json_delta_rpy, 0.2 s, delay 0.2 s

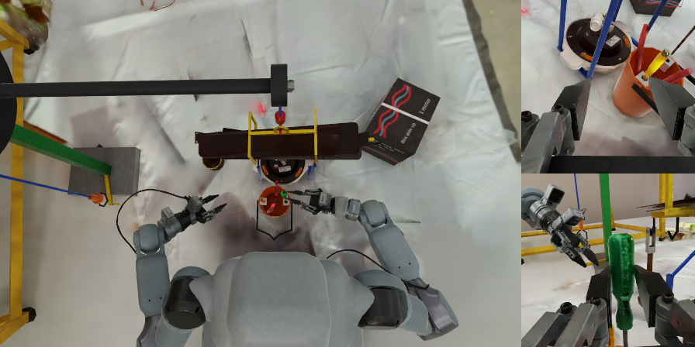R 288 -21 351, 22 97 0, 97 -22 0, 21. L 279 231 267, 49 -71 -51, -67 -68 30, 49. Camera 127 -7 1591, 19 7 -98, 1 -100 -6

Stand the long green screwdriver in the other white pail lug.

{"right": {"position": {"x": -0.1, "y": -0.2, "z": -3.3}, "grip": 0.00}}
